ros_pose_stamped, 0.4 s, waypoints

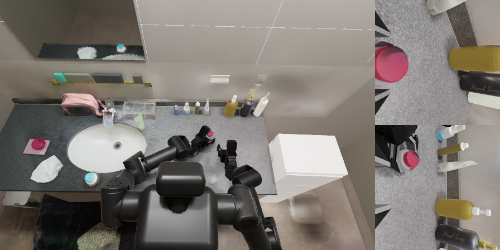R 382 -241 139, 84 3 -54, 3 -100 0, 51. L 499 -165 31, 64 -54 -55, -64 -76 0, 70. Camera -96 -19 1235, 48 0 -87, 3 -100 2
right_pose: {position: {x: 0.3821, y: -0.2412, z: 0.1392}, orientation: {x: -0.879, y: -0.015, z: -0.477, w: 0.006}}
right_gripper: {position: 0.0513}
left_pose: {position: {x: 0.4990, y: -0.1652, z: 0.0312}, orientation: {x: 0.827, y: -0.303, z: 0.445, w: 0.162}}
left_gripper: {position: 0.0697}

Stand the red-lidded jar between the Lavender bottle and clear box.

right_pose: {position: {x: 0.3821, y: -0.2411, z: 0.1390}, orientation: {x: -0.879, y: -0.015, z: -0.477, w: 0.006}}
right_gripper: {position: 0.0512}
left_pose: {position: {x: 0.5048, y: -0.1695, z: 0.0264}, orientation: {x: 0.825, y: -0.304, z: 0.449, w: 0.160}}
left_gripper: {position: 0.0604}
